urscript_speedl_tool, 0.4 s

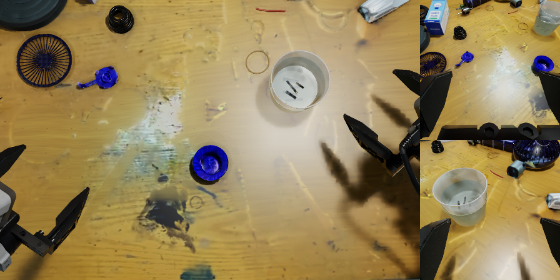R 204 615 140, -61 42 67, 75 5 66, 82. L -169 557 44, 50 48 72, 84 -6 -54, 82. Camera 707, 0 99 14, 100 0 0

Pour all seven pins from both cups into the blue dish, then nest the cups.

speedl(in_tool([-0.074, -0.057, 0.060, 0.21, 0.20, -0.13]), a=5) # right
rq_move(0) # right
speedl(in_tool([0.041, 0.112, 0.217, -0.55, 0.21, 0.26]), a=5) # left
rq_move(0) # left
